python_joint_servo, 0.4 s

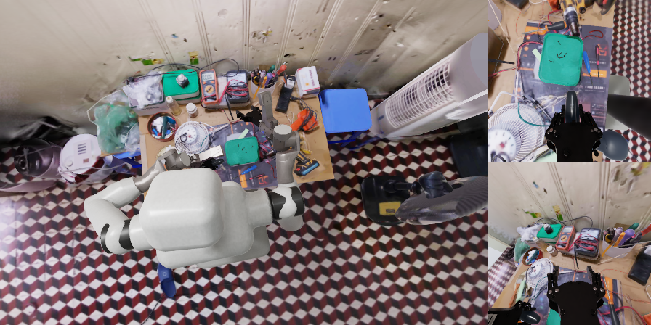R joints -15 13 12 -125 20 58 21, 427 -208 256, 74 41 -54, 26 -91 -33, 70. L joints -30 36 74 -112 -16 56 -26, 252 -20 99, 3 -48 -88, -99 -11 3, 34. Camera 2 -115 1295, 19 -4 -98, -19 -98 0
right.servo_j([-0.263, 0.220, 0.213, -2.180, 0.351, 1.014, 0.371])
right.gripper.move(0.070)
left.servo_j([-0.515, 0.634, 1.286, -1.963, -0.282, 0.970, -0.451])
left.gripper.move(0.034)

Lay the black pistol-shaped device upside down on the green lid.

right.servo_j([-0.423, 0.249, 0.352, -2.032, 0.672, 0.939, 0.675])
left.servo_j([-0.480, 0.762, 1.106, -1.885, -0.470, 0.448, -0.626])
left.gripper.move(0.000)
